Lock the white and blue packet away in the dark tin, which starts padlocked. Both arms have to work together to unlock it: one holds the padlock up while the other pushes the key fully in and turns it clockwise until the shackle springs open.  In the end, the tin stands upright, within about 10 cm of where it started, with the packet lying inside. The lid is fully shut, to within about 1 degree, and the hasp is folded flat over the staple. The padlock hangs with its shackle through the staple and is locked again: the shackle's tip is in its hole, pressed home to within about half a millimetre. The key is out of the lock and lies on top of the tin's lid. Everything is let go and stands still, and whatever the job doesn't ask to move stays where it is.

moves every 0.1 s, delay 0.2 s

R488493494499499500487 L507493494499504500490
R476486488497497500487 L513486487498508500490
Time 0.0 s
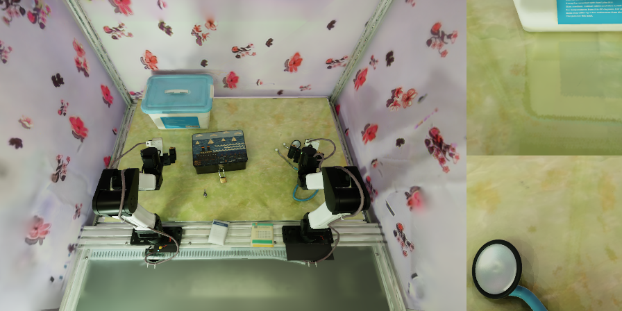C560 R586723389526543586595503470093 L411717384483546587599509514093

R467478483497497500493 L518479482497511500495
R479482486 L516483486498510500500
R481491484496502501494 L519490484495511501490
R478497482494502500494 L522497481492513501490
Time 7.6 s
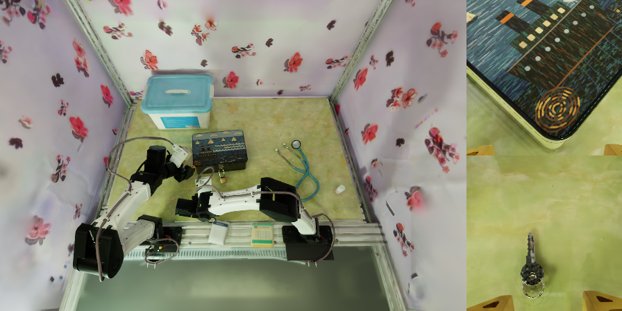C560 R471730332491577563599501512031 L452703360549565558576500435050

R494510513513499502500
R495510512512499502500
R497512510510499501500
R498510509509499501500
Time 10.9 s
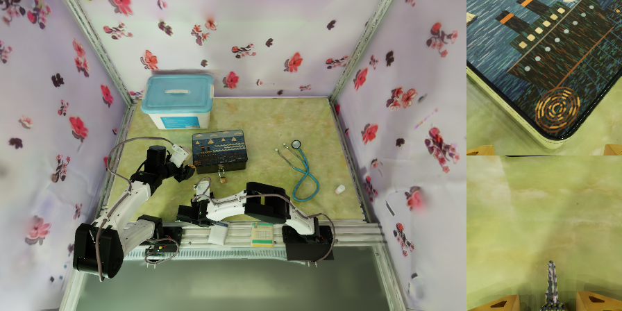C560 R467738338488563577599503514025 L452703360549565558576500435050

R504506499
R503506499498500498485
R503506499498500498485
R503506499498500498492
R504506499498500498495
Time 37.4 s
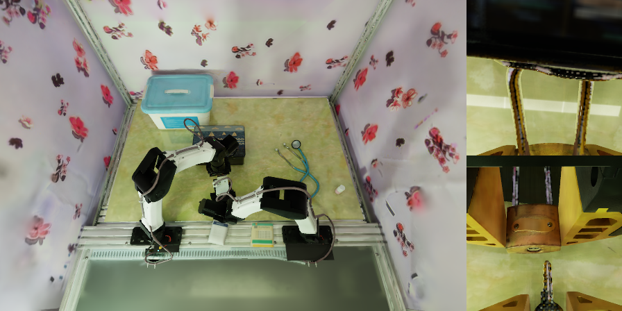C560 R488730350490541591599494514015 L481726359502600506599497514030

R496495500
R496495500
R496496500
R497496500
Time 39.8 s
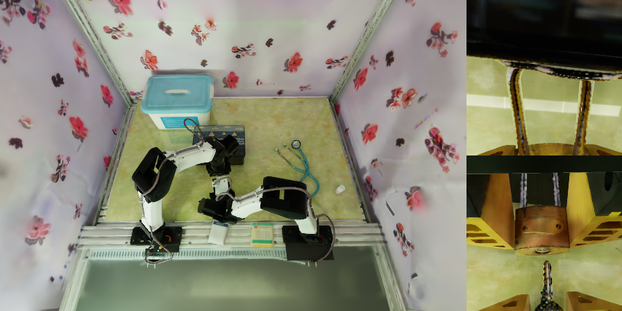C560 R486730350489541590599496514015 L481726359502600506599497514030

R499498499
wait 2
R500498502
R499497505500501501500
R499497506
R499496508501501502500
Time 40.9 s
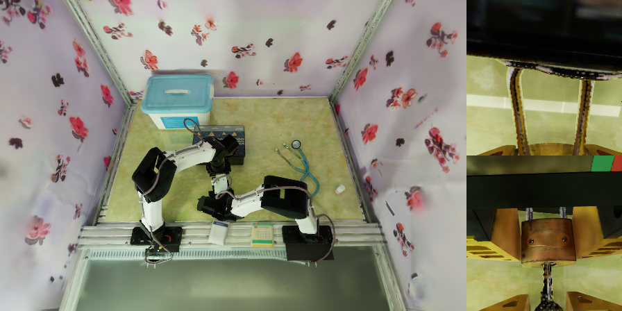C560 R485729351488541590599497515015 L481726359502600506599497514030

R502500505
R502501504
R502501504 L501500498
R502502504 L501500498
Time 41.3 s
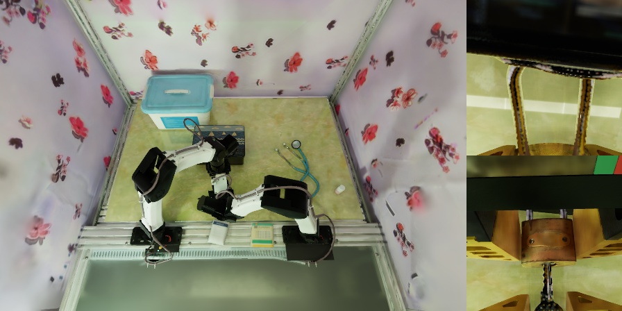C560 R485729351488542590599497515015 L481726359501600506599498514030

R502501504 L501500498
R502501504
R502501504
R502501504
R502501504
R502501504
R503501503
R503501502
R503501502
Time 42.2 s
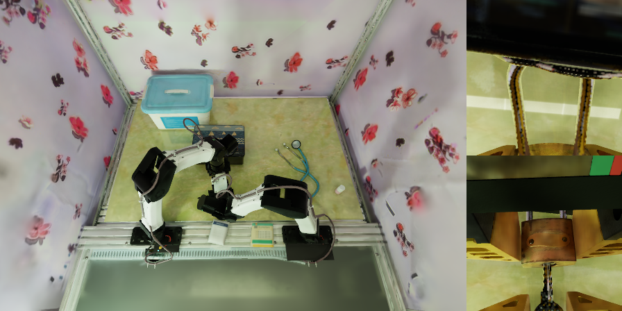C560 R485729352487542590599498515015 L481726359501600507599498515030

R503501502
R503501502
R503501502
R503501502
R503501502
R503501502
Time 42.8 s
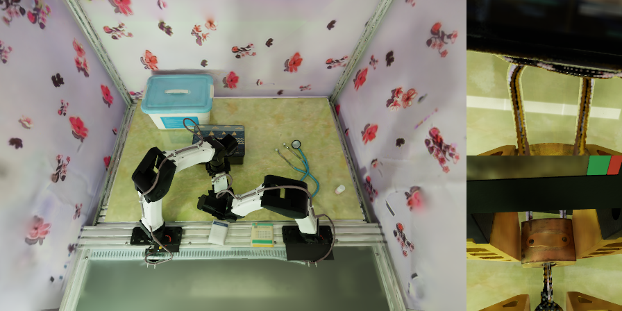C560 R485729352487541590599499515015 L481726359501600507599498515030

R503501502
R503501502
R503501501
R503501501
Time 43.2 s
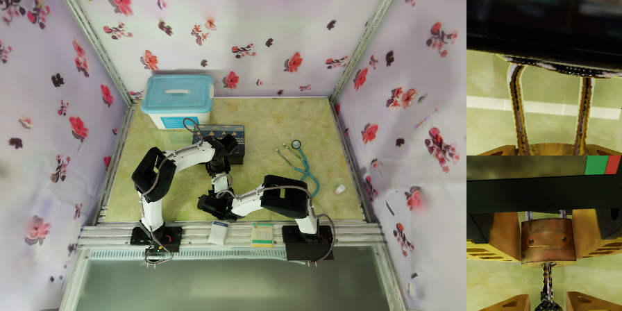C560 R485729352487541590599499515015 L481726360501600507599498515030

R503501501
R503501501
R503501501
R503501501
R503501501
R502501501
R502501501
R502501501
R503502501
R504503500
R504504500
R504504500
R504504501
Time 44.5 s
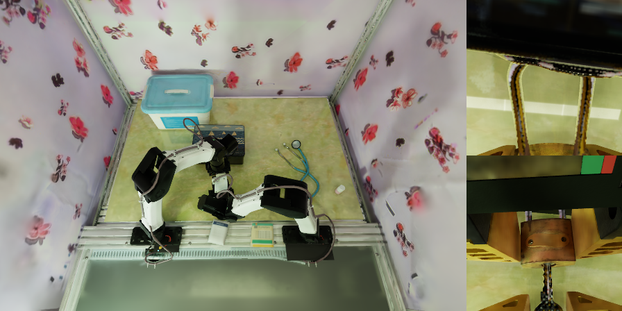C560 R485729352487541590599500515015 L481726360501600507599498515030

R503505501
R503505500
R502505498500500497500
R502505497499499496500
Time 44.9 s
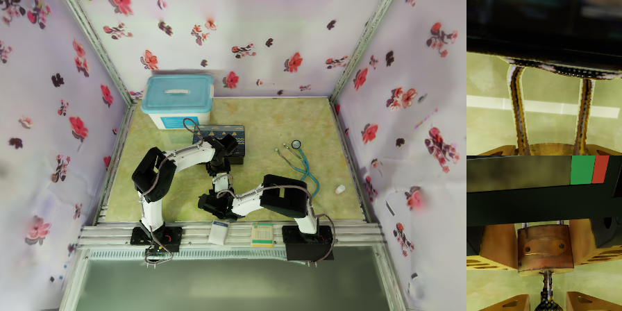C560 R485729353487540591599501514015 L481726359502600506599497515030

R502505497499499496500
R502505497499499496500
R502505497499499496500
R502505497499499496500
R503505497499499496500
R502505497499499496500
R502505497499499496500
R502505497499499496500
R502505497499499496500
R502505497499499496500
R502505497499499496500
R502505497499499497500
R502505497499500497500
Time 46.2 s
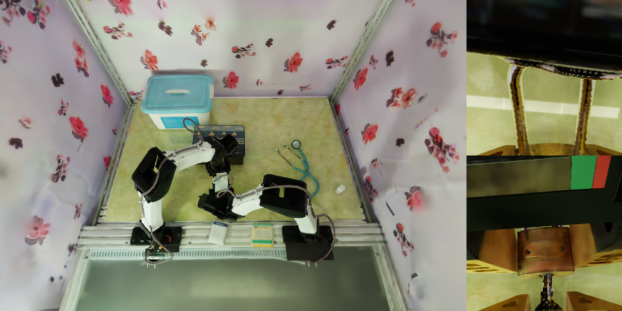C560 R485729353487539591599501513015 L481726359502600506599497515030

R503505498499500497500
R503505498499500497500
R503505498499500497500
R503505498499500497500
R503505498499500497500
R503505498499500497500
R502505498499499497500
R503505498499500497500
R502504498
R502504498
R502504499
R502500501502500499500 L499501498
R501496503505500499500 L499501496498500501490
R502496505508500500500 L499502495
R502495506511500502500 L499502495
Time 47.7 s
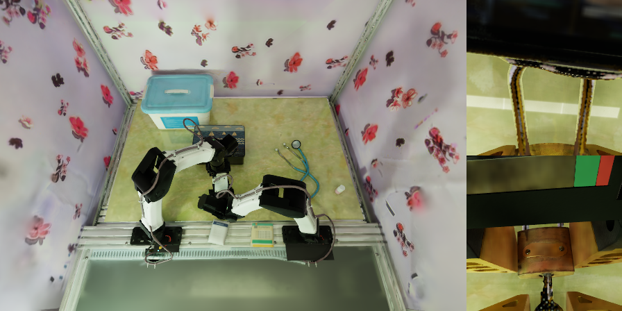C560 R485729353488539591599499513015 L481726359502600506599497515029

R501493508511501503500 L498502494497501501490
R501492509510502504500 L498503493497501502490
R501491508507502504500 L498503492497501502490
R502491507504501507500 L498503492496501501490
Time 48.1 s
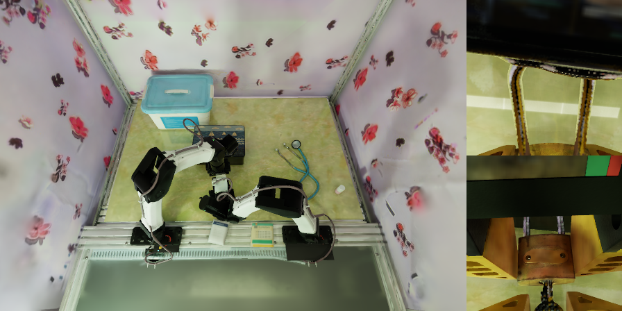C560 R485728354487532594599497515015 L481726359502600506599497515029

R502491507502501510500 L499502492496501500490
R502491507501500516500 L499503492496501498490
R502491507499498521500 L499503492497502497490
R502491508498497525500 L499503492497502495490
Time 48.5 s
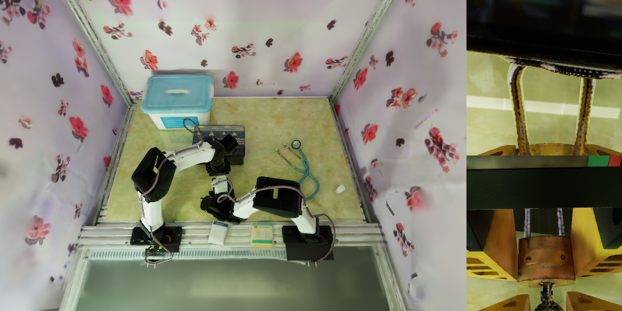C560 R485728354486529595599497516015 L481726359502600507599497515030

R502490508496496527500 L499502492497503495490
R502489508495496528500 L499502492496503494490
R502489508493495529500 L500501491495504493490
R502488509492495530500 L500501491494504492490
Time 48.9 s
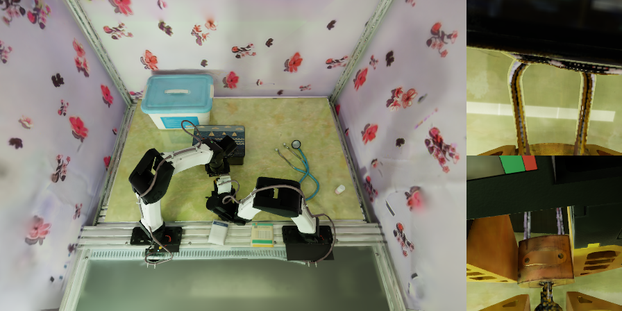C560 R485729354478528594597512520015 L481727359505599510599494514029

R502488509492494530500 L501501490494505492490
R502488509491494530500 L501501490494505492490
R502487510491493530500 L502501490494505491490
R503487509491493529500 L502500490494504491490
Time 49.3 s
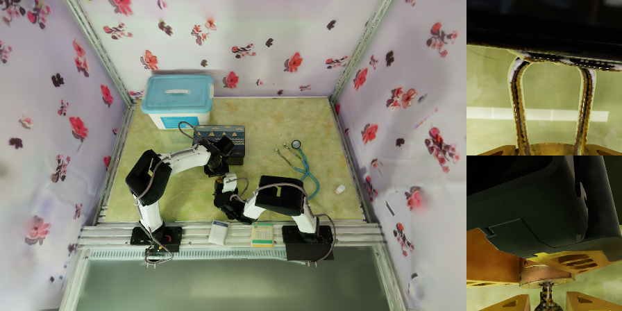C560 R484729354466528590592532524015 L481727359509599511599489512029

R503487509491493528500 L502500490493505491490
R503486509493496522500 L502500489493504493490
R504486509495499517500 L502500489493504494490
R504487508497501512500 L503501489493504495490
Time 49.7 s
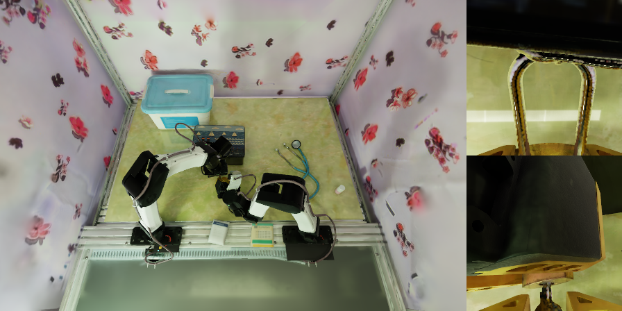C560 R483730354453528584581551528015 L481727359514598512598485511029

R505487508498502510500 L503501489493504496490
R505486508499502509500 L503501489493503496490
R505486508499502509500 L503501489493503496490
R505487508499502509500 L503501489493503496490
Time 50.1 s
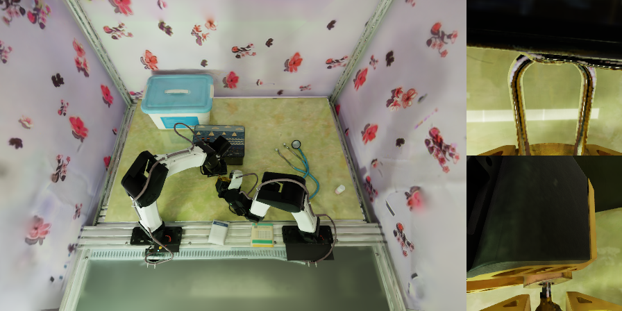C560 R483730354451528582578556528014 L480727359515598511598484510029

R505486508499502509500 L503501489493503496490
R505486508499502508500 L503501489493503496490
R505486508499502508500 L502501490493503496490
R505486508500501508500 L503501489494503496490
R505487508500501508500 L503501489494503497490
R505487508500502508500 L503501489495502497490
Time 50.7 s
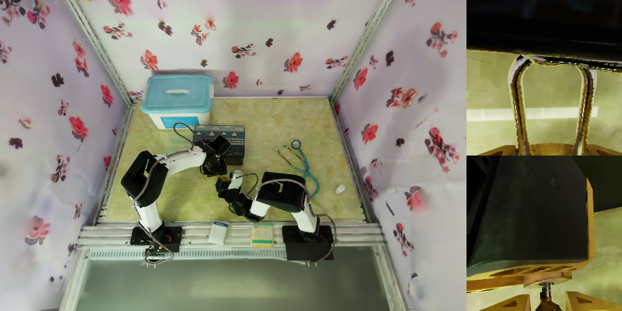C560 R483730354451528582578557527014 L480727359516598511598483510029

R505487508500502507500 L502501491495502498490
R505487508500502507500 L501501491495502498490
R506487509500502507500 L501501491495502498490
R505489505502504501500 L501501493496501499490
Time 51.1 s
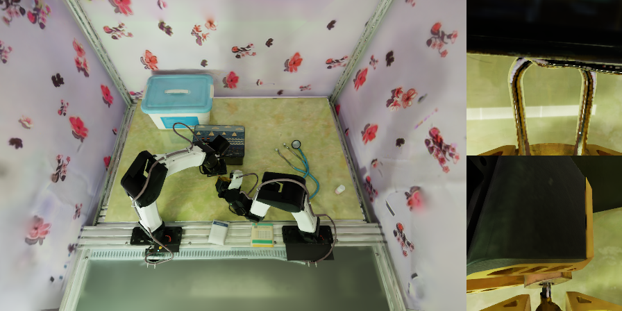C560 R483729354450528582578557527014 L480727359517598510598482510029

R505491501504506495500 L501500495496500501490
R505491501507509490500 L501500495496500503490
R505492502509511485500 L501500495496499505490
R502491502510510482500 L501500497497499506490
R503493502511510479500 L502501500498498507490
R503495503510509478500 L504502503499498508490
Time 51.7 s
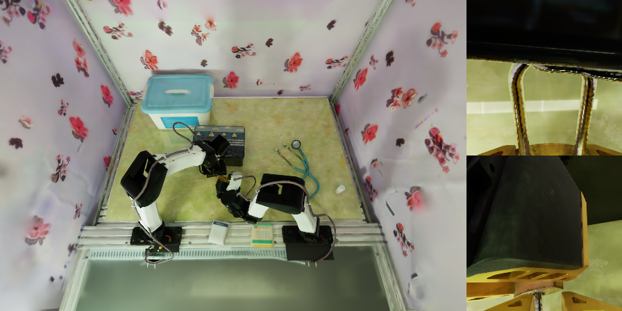C560 R484728354459527587584548525010 L480727358516598507598483510029

R503497504509509477500 L504503504500498509490
R502499504508508477500 L503504504500498510490
R501499503507507477500 L502504503501498510490
R501500502505505479500 L502504503501498510490
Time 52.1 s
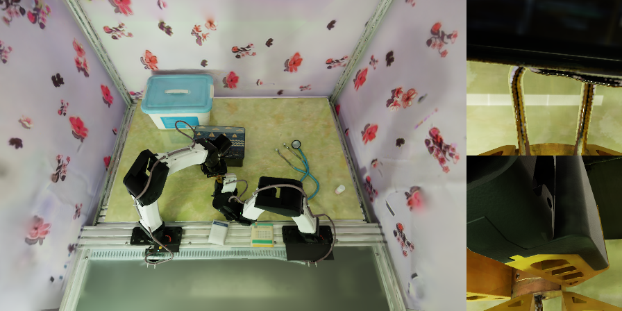C560 R484727354471525592593530521010 L480726357513599504598487512029

R501500502503504480500 L501504503501498509490
R501499504502504485500 L501504501500499508490
R500498506502503488500 L500505499499499508490
R500497508501503493500 L500506497499500508490
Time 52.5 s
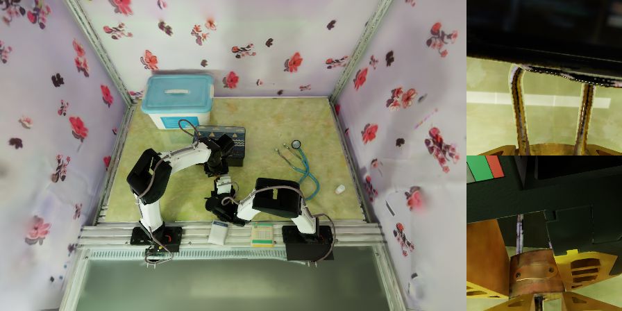C560 R485726354483523596598508516010 L480726358508600504599492514029

R500496510501502496500 L500507495498500507490
R499496511 L499507493497501507490
R499495512 L499508492496501507490
R499495511 L499508492497501507490
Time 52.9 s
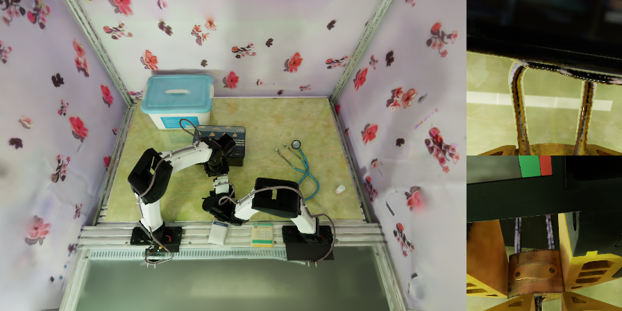C560 R486726355487523596599500514010 L480725358506600505599493515029

R499495511 L499508492497501507490
R499495511 L499507492497501506490
R499495511500502503500 L499507492497501506490
R499495511500502503500 L499508492497501506490
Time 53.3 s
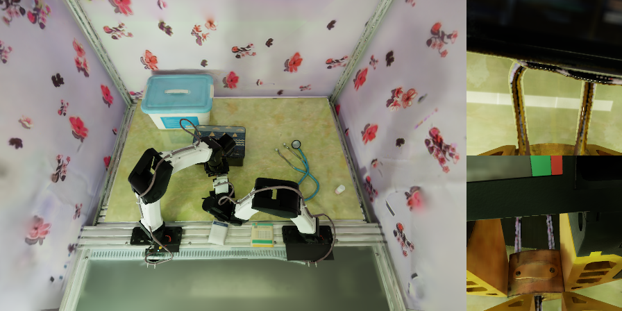C560 R486726355487523596599498514010 L480726358506600504599494515029

R499495511500502503500 L499508492497501506490
R499495511500502503500 L499508492497501506490
R499495511500502503500 L499508492497501506490
R499496508500501502500 L500507495498501506490
R500497504 L500505499500501506490
R500498501500501501514 L501505502501500506490
R501499498500500500510 L501504504502500505490
R501499498 L501504504502500505490
R500501498499500500506 L501504506502500505490
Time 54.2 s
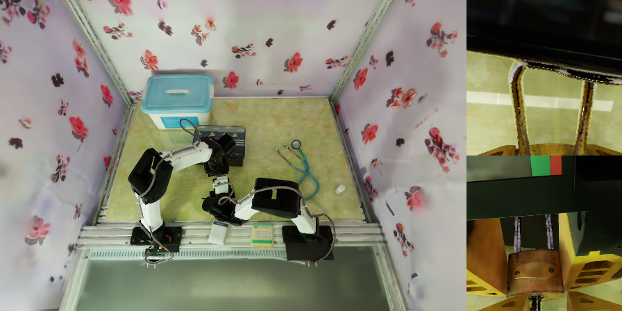C560 R486726354487523597599498514016 L480725358506600505599494515029

R499503497498500500507 L502504507503500505490
R499505497497499500500 L502504508503500504490
R497507497496499500500 L503503508503500504490
R497508497495498500500 L503503509503500503490
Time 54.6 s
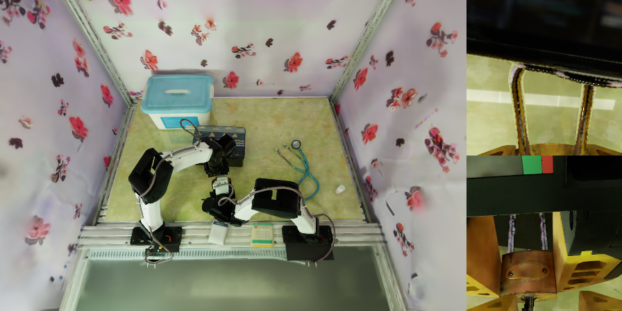C560 R486726354488522597599496513027 L480726357505600504599495515029

R496509497495498500500 L503503509504500503490
R497509497496498499500 L503502509504500503490
R496509497496497499500 L503502510504500503490
R496510497496497499500 L503502510504500503490
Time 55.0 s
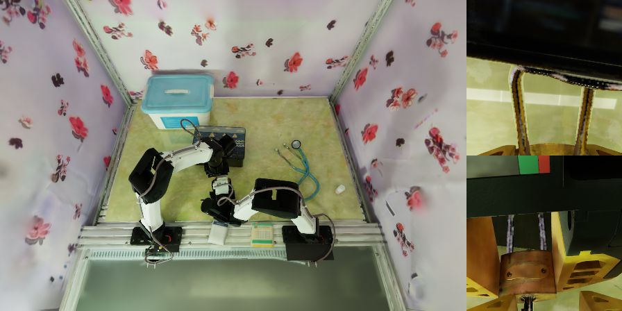C560 R486726354489523597599498511027 L480726357504600503599495515029

R497510497496497499500 L504502509504500503490
R497510497496497499500 L504502509504500503490
R497510497496497498500 L503502509504500503490
R497510497496497498500 L503502510504500503490
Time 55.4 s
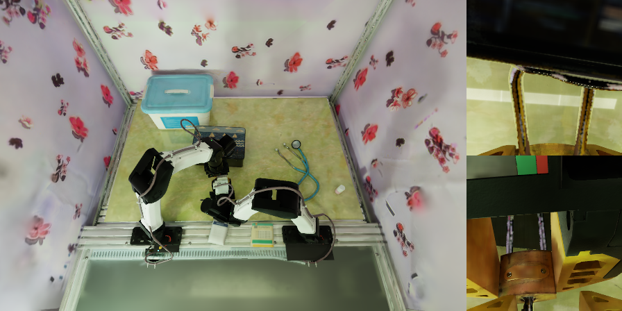C560 R486726354490523597599498511027 L480726357504600503599495515029

R497510498496497498500 L503502510504500503490
R497510497496497498500 L503502510504500503490
R497510497496497498500 L503502509504500503490
R496510497496497498500 L504502509504500503490
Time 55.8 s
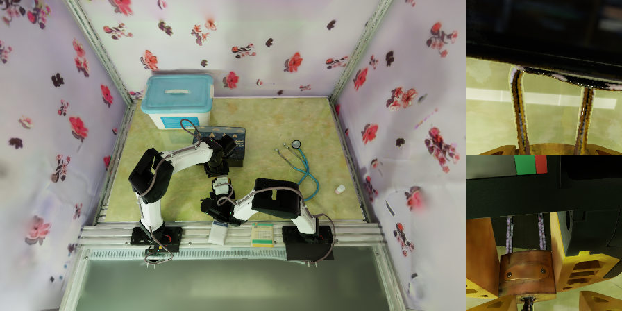C560 R486726354490523597599498511027 L480726357504600503599495515029

R496509498496497498500 L503501510504500503490
R496509498497496498500 L503501510504499503490
R496509497497496498500 L503501510504499503490
R497509497496496498500 L503501510504499503490
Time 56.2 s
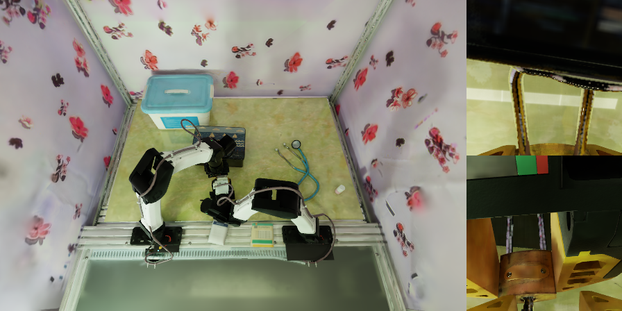C560 R486727354490523597599498511027 L480726357504600503599496514029

R497509497496496498500 L503501510504499502490
R497509497496496498500 L503501510504499502490
R497509497496496498500 L503501510504499502490
R497509497496496498500 L503501510504499502490
R497510497496496498500 L503501510504499502490
R497509497497496498500 L503501510504500502490
R496509497497496498500 L503501509504500501490
R497509498497497498500 L503501509504499500490
R497509498497497498500 L503501509504499500490
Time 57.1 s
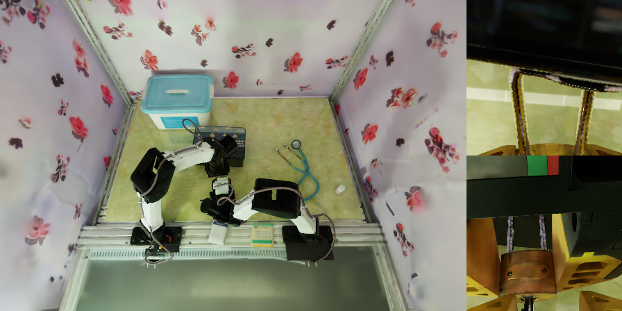C560 R486727354490523597599498511027 L480726357502600503599498514029

R497509498497497498500 L503500509503499499490
R497508497497497498500 L504500509503499499490
R497508498497497499500 L503500509503499499490
R496508498497497499500 L504500509503499499490
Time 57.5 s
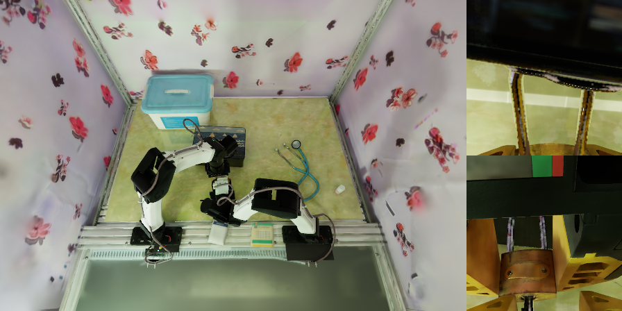C560 R486727354490523597599498511027 L480726357501600504599499514029

R497508498497497499500 L504500509503499499490
R496508498497497498500 L504500509503499499490
R496508498497497499500 L503500509504499499490
R496508498497497499500 L503500509504499498490
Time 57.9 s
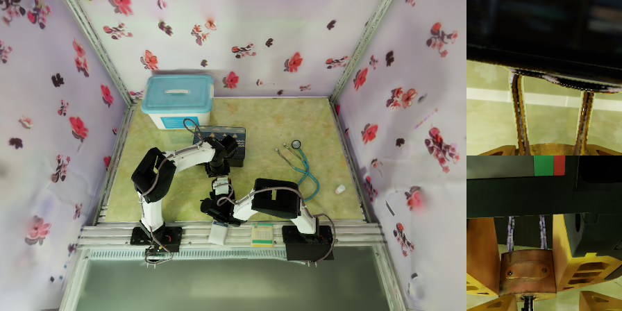C560 R486727354490523597599498511027 L480726357501600503599499514029

R498502499498498499500 L503500509504499498490
R500496500500500500500 L503500509504499498490
R500494499 L504500509504499498490
R500492499 L504500509504499498490
R499493498 L503500509504499499490
R499494497499499499500 L503500509504499498490
R499496495498498499500 L503500509504499498490
R499498494497498499500 L503500509503499499490
R499500493497497499500 L503500509504499499490
